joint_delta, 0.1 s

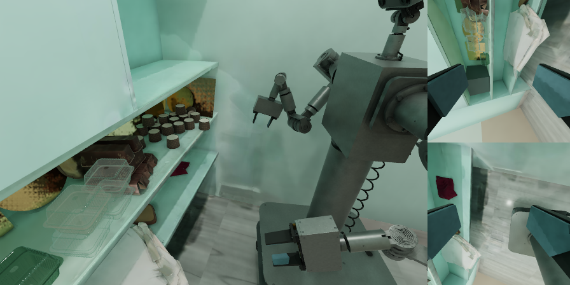R joints 127 -108 89 119 -28 -140 -104, 326 -415 67, 26 -3 -97, -97 -1 -26, 82. L joints 115 66 -59 -118 60 40 16, 348 417 95, 94 2 -33, -33 -1 -95, 82. Torso joints 0. Base. Head 0 30. Camera 460 763 609, 11 -85 -51, -99 -13 0

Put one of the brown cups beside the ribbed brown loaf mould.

B509500506
